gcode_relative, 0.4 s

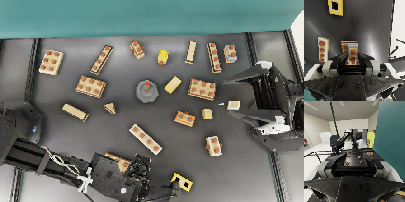R 6 -185 317, 2 99 12, 100 -1 -7, 61. L -174 39 46, 2 2 -100, -94 35 -1, 31. Camera -120 -7 704, 29 -2 -96, -3 -100 1

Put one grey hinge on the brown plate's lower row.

T2 G91 G1 X3.3 Y2.1 Z-10.9 A0.9 B-0.4 C0.0 S0.0
